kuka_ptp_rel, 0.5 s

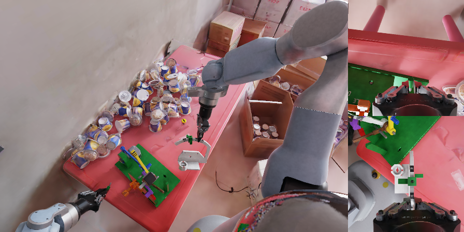R joints -76 -49 8 107 93 -24 -51, 307 -357 160, -10 37 -92, 58 -73 -36, 8. L joints -36 -47 86 -90 112 -17 -33, 512 19 85, 10 -67 -73, 98 18 -3, 11. Camera 149 61 906, 34 -50 -80, -82 -57 0

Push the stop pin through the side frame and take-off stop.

R: PTP_REL {A1 1.77, A2 -5.94, A3 7.49, A4 10.16, A5 -17.76, A6 10.59, A7 9.12}
R: GRIP(0.0)
L: PTP_REL {A1 8.92, A2 13.10, A3 -8.95, A4 -20.65, A5 -30.26, A6 6.22, A7 29.48}
L: GRIP(0.0)
